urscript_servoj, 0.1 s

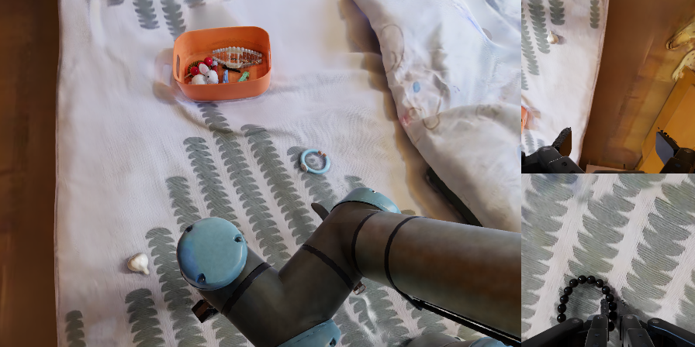R joints 115 -89 141 -142 -91 8, 261 7 22, -1 0 -100, -31 95 0, 11. L joints 72 -126 111 -103 -82 -14, 375 321 430, 48 1 -88, 1 100 2, 88. Camera 144 3 760, 39 -17 -91, -39 -92 0
servoj([2.0063, -1.5466, 2.4526, -2.4817, -1.5803, 0.1331]) # right
rq_move(224) # right
servoj([1.2650, -2.2000, 1.9382, -1.7936, -1.4255, -0.2439]) # left
rq_move(0) # left

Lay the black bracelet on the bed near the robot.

servoj([2.0063, -1.5470, 2.4526, -2.4805, -1.5803, 0.1331]) # right
rq_move(245) # right
